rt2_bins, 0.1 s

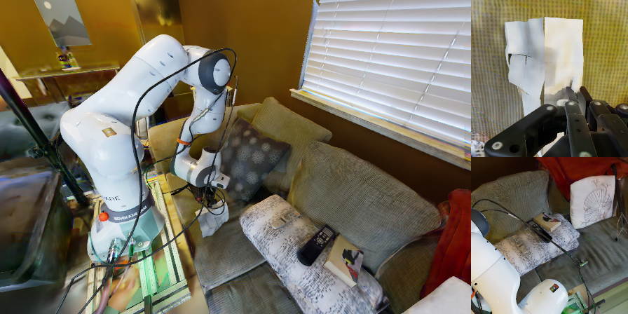R 278 159 -268, -11 2 -99, -1 100 2, 9. Camera 98 -479 517, 38 71 -59, 88 -47 -1

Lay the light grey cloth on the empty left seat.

0 128 136 123 127 128 128 255
